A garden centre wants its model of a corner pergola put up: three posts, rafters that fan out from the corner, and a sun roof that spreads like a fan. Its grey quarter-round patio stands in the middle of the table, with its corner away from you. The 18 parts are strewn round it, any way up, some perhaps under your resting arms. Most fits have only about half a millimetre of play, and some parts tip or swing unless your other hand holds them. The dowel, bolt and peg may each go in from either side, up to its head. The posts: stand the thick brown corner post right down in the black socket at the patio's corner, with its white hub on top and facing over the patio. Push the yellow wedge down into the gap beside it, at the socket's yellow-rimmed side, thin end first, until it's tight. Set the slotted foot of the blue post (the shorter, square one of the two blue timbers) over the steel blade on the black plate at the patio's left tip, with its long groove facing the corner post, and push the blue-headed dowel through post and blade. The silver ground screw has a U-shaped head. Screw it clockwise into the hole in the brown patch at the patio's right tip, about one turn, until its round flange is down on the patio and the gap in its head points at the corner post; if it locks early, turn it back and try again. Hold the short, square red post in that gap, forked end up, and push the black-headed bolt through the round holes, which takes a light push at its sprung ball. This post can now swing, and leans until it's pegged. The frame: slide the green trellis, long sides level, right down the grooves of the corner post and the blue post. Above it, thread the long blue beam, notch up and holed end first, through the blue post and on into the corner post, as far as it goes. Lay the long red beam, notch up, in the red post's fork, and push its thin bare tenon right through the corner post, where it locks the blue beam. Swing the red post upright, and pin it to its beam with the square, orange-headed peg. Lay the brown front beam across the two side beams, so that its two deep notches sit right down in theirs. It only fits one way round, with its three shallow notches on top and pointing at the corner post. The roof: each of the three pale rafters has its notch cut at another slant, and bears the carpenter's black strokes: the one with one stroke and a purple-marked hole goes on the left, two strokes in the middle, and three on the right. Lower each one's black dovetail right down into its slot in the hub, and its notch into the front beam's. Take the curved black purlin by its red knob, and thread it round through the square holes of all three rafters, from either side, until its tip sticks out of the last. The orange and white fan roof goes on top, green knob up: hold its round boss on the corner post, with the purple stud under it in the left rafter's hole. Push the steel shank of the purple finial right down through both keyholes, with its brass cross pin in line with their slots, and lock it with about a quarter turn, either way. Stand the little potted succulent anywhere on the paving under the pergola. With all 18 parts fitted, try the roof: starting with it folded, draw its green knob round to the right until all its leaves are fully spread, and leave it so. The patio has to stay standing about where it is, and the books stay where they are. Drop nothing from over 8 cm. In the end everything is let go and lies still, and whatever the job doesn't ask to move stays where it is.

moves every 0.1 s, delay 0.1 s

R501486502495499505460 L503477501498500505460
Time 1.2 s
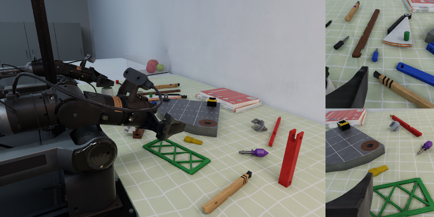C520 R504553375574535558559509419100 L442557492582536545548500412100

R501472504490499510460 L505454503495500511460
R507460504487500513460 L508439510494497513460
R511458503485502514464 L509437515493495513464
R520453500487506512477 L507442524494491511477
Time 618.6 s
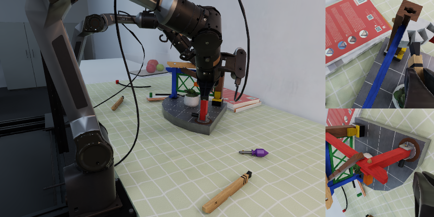C520 R534543407519571568480571432000 L539535472567574494493499400009

L493482501
L493482501
L495486501
L497489500
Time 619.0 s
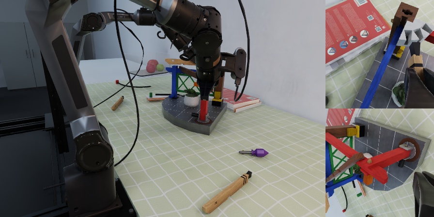C520 R534543407519571568480571432000 L537533472567574494493499400009

L499491500
L499492500
L499492500
L500491500
L500491500
L500491500
L500491500
L500491500
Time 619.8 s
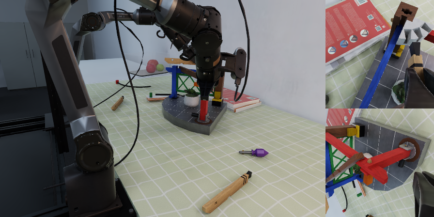C520 R534543407519571568480571432000 L537532472567574494492499400009

L500493500
L499495500
L499497500
hold
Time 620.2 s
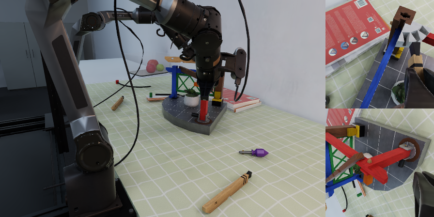C520 R534543407519571568480571432000 L537530472568573494492499400009

hold
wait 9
L506499500
L511499499500500498492
L516500499
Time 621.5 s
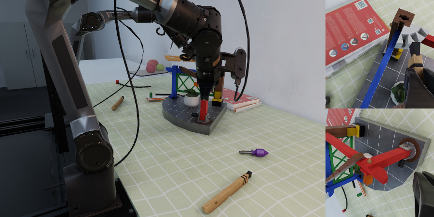C520 R534543407519571568480571432000 L537528472569572494492499400009

L518504499500500498492
L514507499
L512508498
L513507499
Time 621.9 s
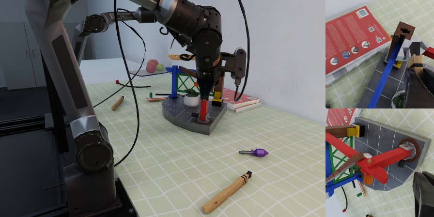C520 R534543407519571568480571432000 L541527472571571494493499400009

L512506499500501500492
L508511498
L505514498
L504516498
